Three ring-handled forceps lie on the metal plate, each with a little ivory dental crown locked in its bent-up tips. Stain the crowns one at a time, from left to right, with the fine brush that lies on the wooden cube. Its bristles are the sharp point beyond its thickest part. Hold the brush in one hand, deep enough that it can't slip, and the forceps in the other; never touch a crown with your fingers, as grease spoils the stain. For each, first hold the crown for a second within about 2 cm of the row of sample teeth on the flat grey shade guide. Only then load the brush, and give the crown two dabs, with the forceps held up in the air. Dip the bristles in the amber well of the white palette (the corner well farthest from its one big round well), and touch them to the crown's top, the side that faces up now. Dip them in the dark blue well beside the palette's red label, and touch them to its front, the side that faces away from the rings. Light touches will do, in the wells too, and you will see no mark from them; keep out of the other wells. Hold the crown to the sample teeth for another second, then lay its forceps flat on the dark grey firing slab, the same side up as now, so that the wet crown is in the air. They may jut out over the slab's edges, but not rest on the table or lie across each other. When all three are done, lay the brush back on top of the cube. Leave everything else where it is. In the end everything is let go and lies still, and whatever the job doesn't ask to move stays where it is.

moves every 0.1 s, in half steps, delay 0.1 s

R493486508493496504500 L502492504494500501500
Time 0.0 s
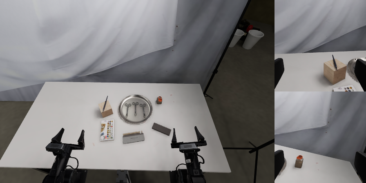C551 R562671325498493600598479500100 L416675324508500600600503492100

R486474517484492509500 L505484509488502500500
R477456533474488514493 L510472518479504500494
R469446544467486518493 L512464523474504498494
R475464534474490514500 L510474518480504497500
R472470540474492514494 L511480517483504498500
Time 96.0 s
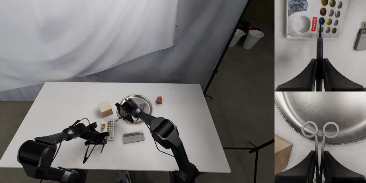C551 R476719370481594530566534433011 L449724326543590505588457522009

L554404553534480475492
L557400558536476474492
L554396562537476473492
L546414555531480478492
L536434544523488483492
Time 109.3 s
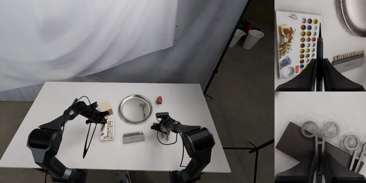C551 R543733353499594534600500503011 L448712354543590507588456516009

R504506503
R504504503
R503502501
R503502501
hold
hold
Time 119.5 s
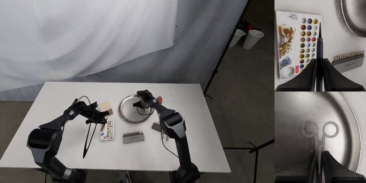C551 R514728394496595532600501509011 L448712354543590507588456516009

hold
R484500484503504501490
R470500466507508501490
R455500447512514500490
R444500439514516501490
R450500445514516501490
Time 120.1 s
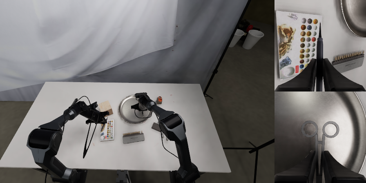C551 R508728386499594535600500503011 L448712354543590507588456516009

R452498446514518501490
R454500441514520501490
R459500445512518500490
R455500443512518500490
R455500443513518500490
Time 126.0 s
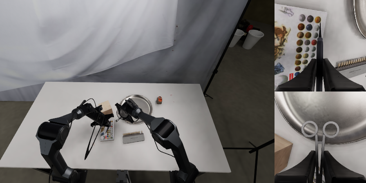C551 R476719370481593530566535434011 L453723354542591500589459522009

L505506502
L505504502
L505504502
L504504500
hold
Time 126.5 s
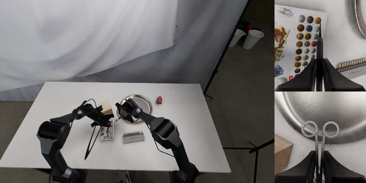C551 R476719370481593530566535433011 L453724354542591500589459522009

hold
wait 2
L498506501
L497512499
L495512498
L496512500
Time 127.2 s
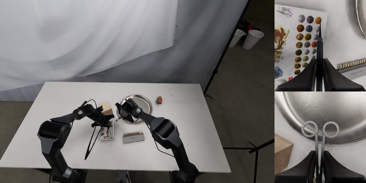C551 R476719370481593530566535433011 L453725354542591500589459521009

L496514500
L496510502
L496506502
L496506500
L495506498
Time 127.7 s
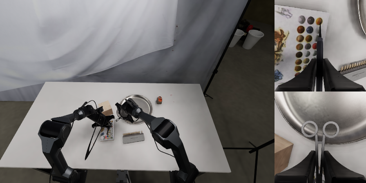C551 R476719370481593530566535433011 L454726354542591501589458520009

L495504498
L495504498
L495504498
L497504499
L497504499
L497504499
L497504499
L497504499
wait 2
L499490498
L501476497
L508452489501506502492
L515426482503512505492
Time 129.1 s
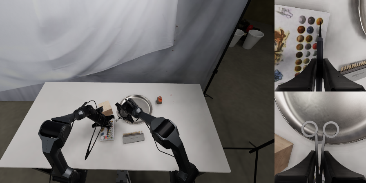C551 R476719370481593530566535433011 L453726353542591500589459522009

L526396477507520505492
L535374476510524506492
L537374471513526507492
L536382466511528508492
L533404464510526506492
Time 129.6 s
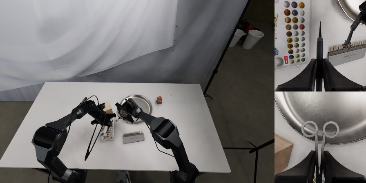C551 R476719370481593530566535433011 L458708348536593496593465508009

L532422467506524503492
L522450479506516499492
L516472491504508495492
L511482499505504493492
L510482501505502493492
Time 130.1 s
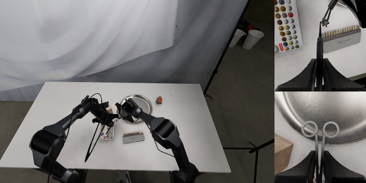C551 R476719370481593530566535433011 L461703344534594493594466500009

L509482500503504494492
L509480500504504495492
L507480501504502495492
L507482501504502495492
L507482501505502497492
L507482501505502497492
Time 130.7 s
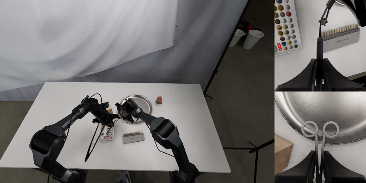C551 R476719370481593530566535433011 L461703344535593492594465500009

L505484502505502497492
L504486503
L504490503
L503494501
hold
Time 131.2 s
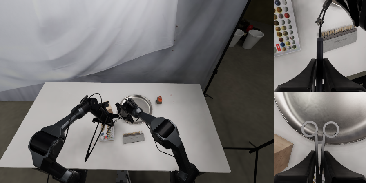C551 R476719370481593530566535433011 L462701344536593494593464499009

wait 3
L502502499
L502506499499500498492
L504508498496500497492
L503512496
L501512497
L499512498
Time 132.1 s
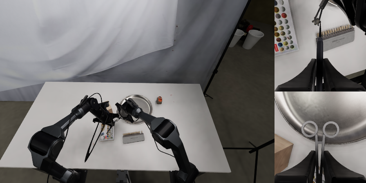C551 R476719370481593530566535433011 L463700344537593494593462498009

L497512499
L496514497
L497514499
L497512499
L497512499
L497510499
L497506499
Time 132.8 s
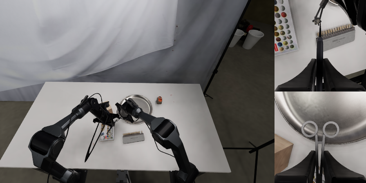C551 R476719370481593530566535433011 L463702344537593492593463499009

hold
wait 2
L500502500
L500504500499500498492
L501504502
L501504502
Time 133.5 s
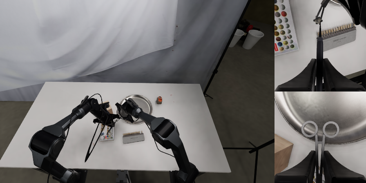C551 R476719370481593530566535433011 L463702344538592492593462499009

L500504500
L500504500
hold
hold
hold
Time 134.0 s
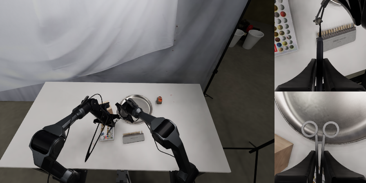C551 R476719370481593530566535433011 L463703344538592492592462499009

hold
L500502500
L498504501
L497504499
L497504499
L497504499
L497504499
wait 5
L497490499
L496478500
L484468491500496500492
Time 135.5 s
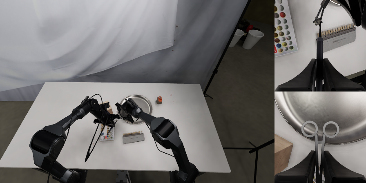C551 R476719370481593530566535433011 L463703344538592492592462499008

L476462481499492498492
L469490469501488497492
L466522459503486496492
L474534464504486498492
L479538470507484496492
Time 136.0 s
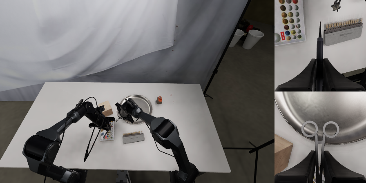C551 R476719370481593530566535433011 L456706336538592491592463509008

L477538471508484493492
L476540470508484493492
L481538474506486494492
L487532480507488496492
L491526487509492495492
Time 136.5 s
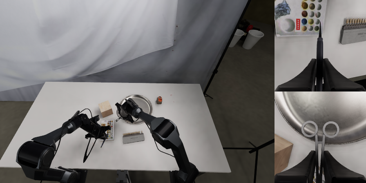C551 R476719370481593530566535433011 L450717328540591495590461519008

L492520493509494495492
L494514497507494496492
L497504499508496498492
L502504504508498498492
L504504507508500498492
